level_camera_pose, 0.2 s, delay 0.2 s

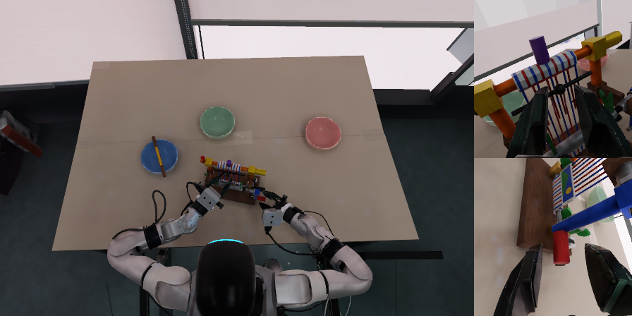R 87 1000 277, -69 43 58, 15 -70 70, 37. L -32 890 311, 63 -1 77, 75 26 -61, 24. Camera 1077, 0 92 39, 100 0 0
R522750319431543558515430570037 L492722328563499577575526439024

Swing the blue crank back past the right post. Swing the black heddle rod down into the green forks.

R522751319431543558514429569002 L492723328563500577575526439005
